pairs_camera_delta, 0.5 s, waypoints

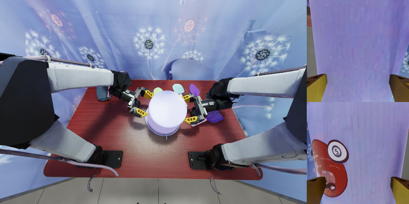R 142 40 416, -95 21 23, 9 89 -44, 83. L -22 19 420, 90 43 10, 34 -82 45, 82. Camera 496, -1 -51 -86

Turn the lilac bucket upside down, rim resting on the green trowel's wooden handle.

R: position x=+6 y=+2 z=-1 rotation rx=+0.2 ry=-0.9 rz=+1.1 grip=+11 | L: position x=-7 y=+0 z=+1 rotation rx=+0.0 ry=+0.5 rz=+0.1 grip=+12
